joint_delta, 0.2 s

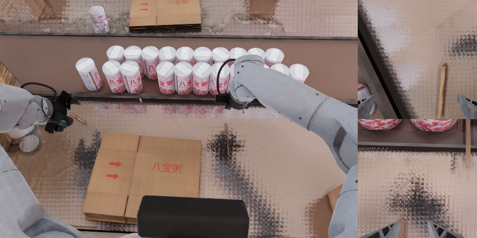R joints -14 -58 -5 -74 139 40 -57, 534 -131 85, 24 0 -97, 4 -100 1, 22. L joints -25 -52 99 -76 -25 -24 12, 496 422 85, 50 -20 -84, -73 43 -53, 70. Camera 9 4 880, 51 6 -86, 6 -100 -3

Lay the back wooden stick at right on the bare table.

R488549498449435453539504 L500500500500500500500499
